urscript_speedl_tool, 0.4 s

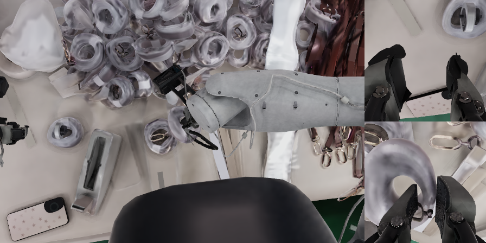R 27 879 184, -18 98 11, 78 7 62, 17. L -396 843 142, 0 97 24, 100 1 -5, 38. Camera 1007, 0 98 19, 100 0 0

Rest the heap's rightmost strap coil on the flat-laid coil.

speedl(in_tool([0.026, -0.094, 0.059, 0.15, 0.03, -0.14]), a=5) # right
rq_move(255) # right
speedl(in_tool([0.000, 0.000, 0.000, 0.00, 0.00, 0.00]), a=5) # left
rq_move(173) # left
